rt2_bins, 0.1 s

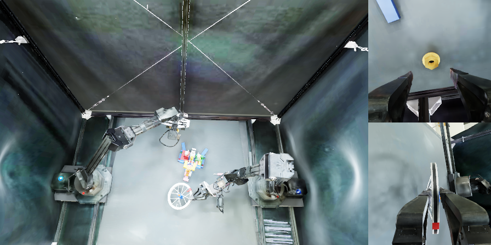R -71 -61 98, -47 83 -30, 14 41 90, 9. L 330 29 60, 1 0 -100, 12 99 0, 54. Camera -202 5 1269, 43 -2 -90, 2 -100 3

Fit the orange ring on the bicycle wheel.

0 128 128 128 128 128 128 255 128 128 128 128 128 128 23
